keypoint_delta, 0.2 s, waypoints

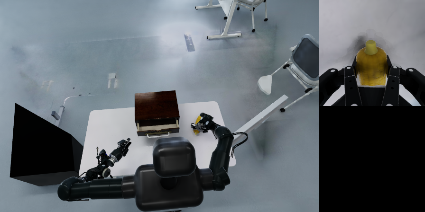R 273 1352 654, -9 97 23, -92 -17 36, 49. L -244 1191 493, 50 26 82, -6 -94 34, 35. Camera 1378, -2 83 55, 100 3 0

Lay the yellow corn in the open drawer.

R499473495454492519536505491 L500500500500496501500505498
